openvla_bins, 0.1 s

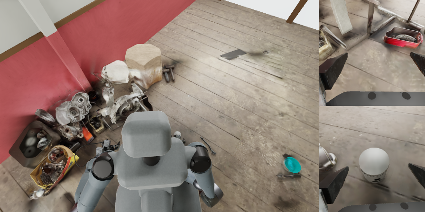R 167 275 1476, 20 -30 93, 97 20 -15, 101. L -368 278 1332, 18 -39 91, 98 15 -13, 101. Camera 1510, -2 -51 -86

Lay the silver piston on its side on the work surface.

127 129 129 128 128 128 255 128 128 128 128 128 128 255
